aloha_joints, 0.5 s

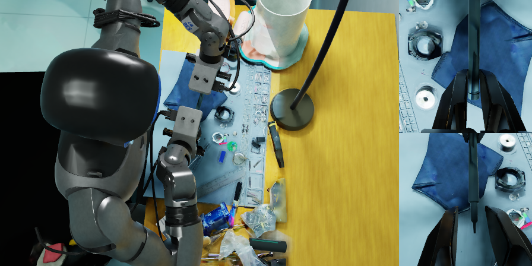R joints -53 -23 67 -37 71 55 -34, 130 96 71, 14 73 -67, 98 -20 -1, 26. L joints 41 109 24 -25 -26 0 -51, 154 193 67, -10 -35 -93, -97 24 2, 10. Camera 165 -155 915, -2 27 -96, 100 6 0
[0.721, 1.910, 0.415, -0.445, -0.460, -0.003, -0.886, 0.12, -0.920, -0.409, 1.166, -0.651, 1.243, 0.957, -0.602, 0.31]

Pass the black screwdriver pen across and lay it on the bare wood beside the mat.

[0.721, 1.910, 0.414, -0.445, -0.460, -0.004, -0.886, 0.00, -0.975, -0.415, 1.057, -0.738, 1.505, 1.040, -0.787, 0.32]
